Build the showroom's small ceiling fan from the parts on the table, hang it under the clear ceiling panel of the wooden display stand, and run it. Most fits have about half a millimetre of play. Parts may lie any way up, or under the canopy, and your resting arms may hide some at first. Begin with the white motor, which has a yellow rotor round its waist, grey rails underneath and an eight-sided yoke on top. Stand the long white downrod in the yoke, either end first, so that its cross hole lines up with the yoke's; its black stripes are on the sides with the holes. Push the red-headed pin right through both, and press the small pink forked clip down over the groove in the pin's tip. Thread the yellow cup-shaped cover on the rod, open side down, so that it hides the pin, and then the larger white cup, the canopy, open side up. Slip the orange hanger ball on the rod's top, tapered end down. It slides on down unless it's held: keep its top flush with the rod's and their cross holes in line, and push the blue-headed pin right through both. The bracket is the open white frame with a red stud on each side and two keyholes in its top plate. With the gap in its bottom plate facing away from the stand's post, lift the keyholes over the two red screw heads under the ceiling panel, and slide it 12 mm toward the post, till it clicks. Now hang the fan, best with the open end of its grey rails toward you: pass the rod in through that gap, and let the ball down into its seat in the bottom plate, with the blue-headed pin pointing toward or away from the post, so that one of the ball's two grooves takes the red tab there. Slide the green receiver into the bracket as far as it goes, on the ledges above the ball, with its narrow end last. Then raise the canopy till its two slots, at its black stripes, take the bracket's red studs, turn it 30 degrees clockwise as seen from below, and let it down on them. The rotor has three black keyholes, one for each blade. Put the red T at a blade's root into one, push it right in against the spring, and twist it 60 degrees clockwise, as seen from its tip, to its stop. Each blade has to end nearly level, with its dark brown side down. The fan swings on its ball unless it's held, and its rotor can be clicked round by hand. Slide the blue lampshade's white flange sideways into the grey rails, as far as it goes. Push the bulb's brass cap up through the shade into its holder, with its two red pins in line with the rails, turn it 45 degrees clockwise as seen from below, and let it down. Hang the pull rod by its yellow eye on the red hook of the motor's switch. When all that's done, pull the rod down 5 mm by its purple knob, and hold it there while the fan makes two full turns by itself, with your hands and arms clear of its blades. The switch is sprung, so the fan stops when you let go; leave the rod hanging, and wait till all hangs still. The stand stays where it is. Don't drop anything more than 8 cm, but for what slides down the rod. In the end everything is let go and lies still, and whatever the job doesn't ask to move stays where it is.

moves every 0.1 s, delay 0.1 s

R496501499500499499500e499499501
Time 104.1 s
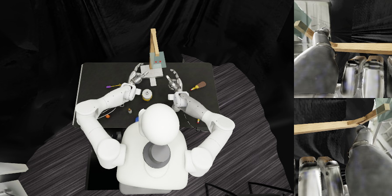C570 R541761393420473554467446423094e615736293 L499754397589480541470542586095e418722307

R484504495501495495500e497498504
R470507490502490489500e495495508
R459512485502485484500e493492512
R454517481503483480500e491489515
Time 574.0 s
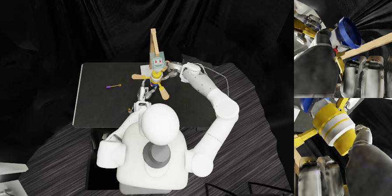C570 R529749391432572487518499402090e605697306 L512777381575499566434503575085e448769266

hold
L491505488502499503500e491500490
L475514459507498509500e473499469
L468519437511499513500e461494455
L477514447508501510500e469492465
L491506477503501504500e486496485
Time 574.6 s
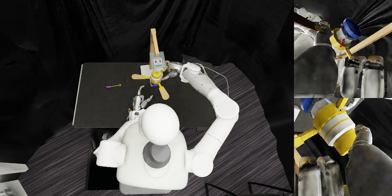C570 R529749390432572487518499402090e605697306 L503782362574502567433486573085e439768256

L499501496
hold
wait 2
L504496500501502501500e498499503
L516487498505507503500e494498511
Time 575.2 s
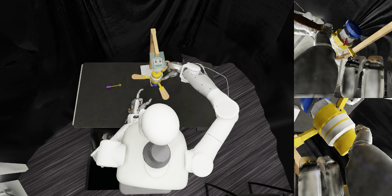C570 R529749390432572487518499402091e605697306 L503783359575502567435483574085e435767253

L529476495510514506500e489495522
L540469490514520510500e484491532
L545468482517524514500e480485539
L543472474519527517500e477479543
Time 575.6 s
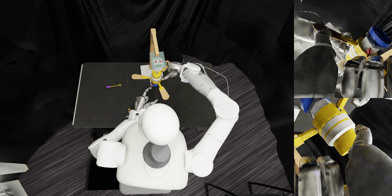C570 R529749390432572487518499402091e605697306 L517772356588503547458463583085e430764264

L536481467520528521500e475471545
L524494463520527524500e473464544
L509506464520526526500e473457541
L492517468519524529500e473452534
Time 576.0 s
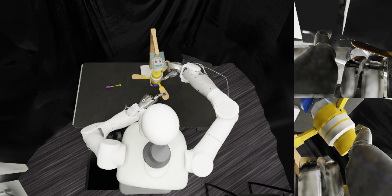C570 R529749390432572487518499402091e605697306 L531766341596527510511434575085e419750282

L475525475518521530500e474448526
L461528484515517529500e475448518
L452527492513512528500e477450508
L448523497511509526500e479454501
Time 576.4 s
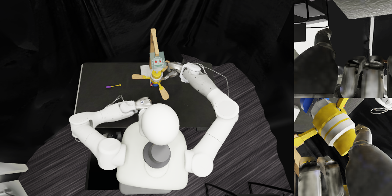C570 R529749390432572487518499402091e605697306 L520777330574567494561437548085e408729292

L447518500509506522500e482460495
L452513502507503518500e485467492
L460509503505502515500e488474491
L470505502504501511500e492483492
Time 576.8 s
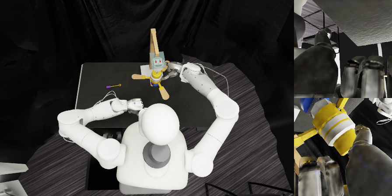C570 R529749390432572487518499402091e605697306 L499785329549587498582455536085e400713290

L483502501502500506500e495490494
L494500501e498497498
hold
hold
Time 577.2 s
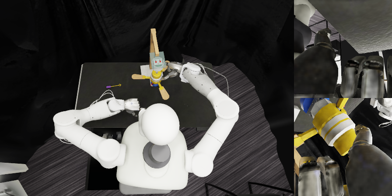C570 R529749390432572487518499402091e605697306 L492785329542591500586461534085e399708288

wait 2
L488511501500501507500e500496501
L458530507501502524500e501486504
L433536514502501535500e501479505
L443523514503500528500e501483503
L477507507502500511500e500493501
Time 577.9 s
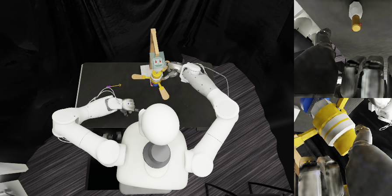C570 R529749390432572487518499402091e605697306 L473797332506600500594494533085e399703289

L497500502
hold
hold
hold
L500505503500500500460
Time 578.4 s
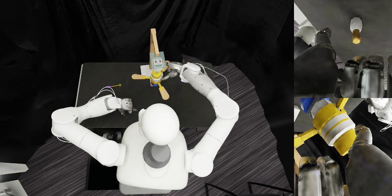C570 R529749390432572487518499402091e605697306 L469798333500600501595500533085e399702290

L500511505500500500460
L501512505500500500479
L501508504500500500494
L501508504
